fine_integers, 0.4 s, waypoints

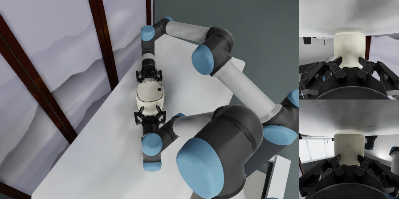R 656 -100 96, -51 86 0, -86 -51 0, 62. L 587 17 98, 51 -86 0, 86 51 0, 62. Camera 296 522 1017, 28 -49 -83, -87 -48 -1
65569,-9959,9613,-15900,9086,15951,6211,58706,1687,9775,8039,14171,-8037,6209

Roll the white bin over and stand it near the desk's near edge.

65578,-9958,13053,-15936,9091,15926,6179,58785,1649,13148,8045,14131,-8042,6217
